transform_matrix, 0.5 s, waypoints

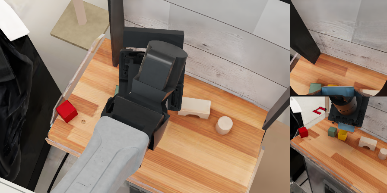R 414 37 74, 67 26 -69, 35 -94 -1, 57. Camera 136 -82 780, 34 16 -93, 42 -91 0
matrix: 0.653 0.353 0.670 0.414 0.237 -0.935 0.262 0.037 0.719 -0.013 -0.695 0.074; gripper: 0.057

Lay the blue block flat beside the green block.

matrix: 0.658 0.289 0.695 0.379 0.202 -0.957 0.207 0.155 0.726 0.004 -0.688 0.075; gripper: 0.016
